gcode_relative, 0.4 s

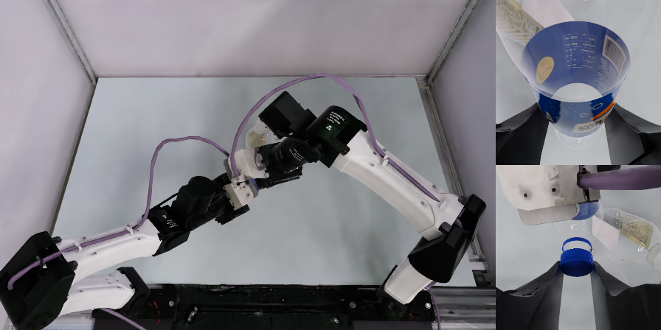R 231 -20 257, 12 48 -87, 88 35 32, 29. L 250 65 120, 63 -64 -45, -78 -48 -40, 49. Camera -175 16 959, 52 2 -86, 1 -100 -2

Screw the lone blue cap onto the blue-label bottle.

T1 G91 G1 X0.6 Y-0.4 Z0.2 A0.0 B0.0 C0.0 S0.0
T2 G91 G1 X0.8 Y-0.5 Z-0.1 A-0.5 B-0.1 C0.0 S9.3
